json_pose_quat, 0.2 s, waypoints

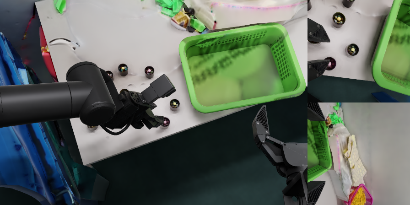R 473 -234 351, 95 11 -29, 12 -99 1, 108. L 480 56 70, 29 -31 -91, -74 -67 -1, 37. Camera 206 11 1015, 31 6 -95, 19 -98 0
{"right": {"position": [0.473, -0.234, 0.351], "rotation": [0.030, -0.800, -0.051, -0.597], "gripper": 0.108}, "left": {"position": [0.480, 0.056, 0.070], "rotation": [0.085, 0.892, -0.397, 0.201], "gripper": 0.037}}

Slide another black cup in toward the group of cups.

{"left": {"position": [0.475, 0.047, 0.070], "rotation": [0.087, 0.891, -0.398, 0.200], "gripper": 0.038}}
